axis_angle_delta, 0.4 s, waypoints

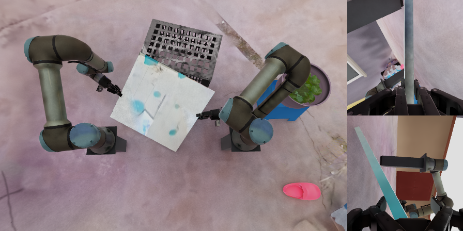R 179 -155 195, -11 99 6, -4 -6 100, 88. L 365 377 182, -59 -78 -22, 52 -16 -84, 19. Camera -140 -5 1465, 25 0 -97, -2 -100 0

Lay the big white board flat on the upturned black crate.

right position: -0.4 0.2 0.3; rotation: 0.69 0.69 0.20 0.5
left position: 0.1 0.1 0.3; rotation: 0.70 0.43 -0.57 0.9; gripper: 0.0
